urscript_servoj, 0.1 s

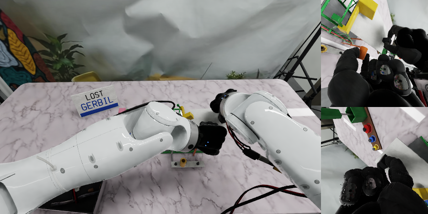R joints -63 -55 54 -97 -82 -1 52, 550 -228 163, 7 -9 -99, -100 4 -7, 16, tips 3 -134 194, -3 -167 192, 4 -124 128, 12 -119 122, 28 -129 114. L joints 43 -75 -19 -82 128 -36 15, 452 -147 152, 50 0 -87, 3 -100 1, 17, tips -22 142 183, -25 169 182, -11 135 117, 3 131 110, 8 131 91. Camera 160 -9 615, 69 1 -73, 2 -100 1
servoj([-1.1031, -0.9536, 0.9415, -1.6921, -1.4365, -0.0258, 0.9004]) # right
rq_move(211) # right
set_thumb([0.003, -0.134, 0.194]) # right
set_index([-0.003, -0.167, 0.192]) # right
set_middle([0.004, -0.124, 0.128]) # right
set_ring([0.012, -0.119, 0.122]) # right
set_little([0.028, -0.129, 0.114]) # right
servoj([0.7544, -1.3131, -0.3378, -1.4378, 2.2290, -0.6210, 0.2688]) # left
rq_move(207) # left
set_thumb([-0.022, 0.142, 0.183]) # left
set_index([-0.025, 0.169, 0.182]) # left
set_middle([-0.011, 0.135, 0.117]) # left
set_ring([0.003, 0.131, 0.110]) # left
set_little([0.008, 0.131, 0.091]) # left

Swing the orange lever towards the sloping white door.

servoj([-1.1286, -0.9460, 0.9671, -1.6755, -1.3995, -0.0239, 0.8475]) # right
rq_move(255) # right
servoj([0.7534, -1.3149, -0.3382, -1.4344, 2.2289, -0.6200, 0.2684]) # left
rq_move(208) # left
